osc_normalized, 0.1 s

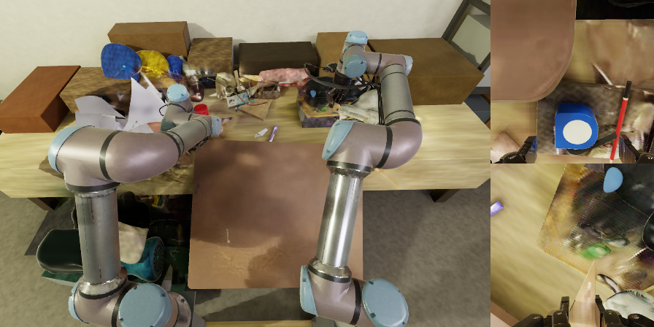R 835 -382 191, 1 2 -100, 55 -84 -1, 29. L 771 290 87, 31 -1 -95, 1 100 0, 88. Camera -108 36 922, 63 1 -78, -1 -100 -2

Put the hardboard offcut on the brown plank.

[-0.054, -0.107, 0.039, 0.002, -0.005, -0.062, 1.00, 0.000, 0.000, 0.000, 0.000, 0.000, 0.000, -1.00]
